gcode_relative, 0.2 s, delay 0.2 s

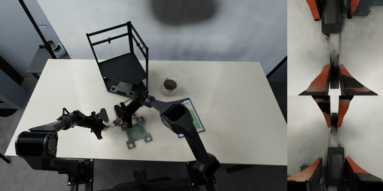R 266 126 19, -26 59 -77, 92 38 -2, 40. L 229 212 14, 13 -34 -93, -92 -38 1, 14. Camera -102 -38 920, 52 2 -86, 2 -100 -2

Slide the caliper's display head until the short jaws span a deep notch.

T1 G91 G1 X4.1 Y-24.0 Z10.2 A-1.6 B0.3 C-4.4 S40.4
T2 G91 G1 X-1.0 Y1.4 Z5.4 A-0.1 B0.1 C0.5 S0.0
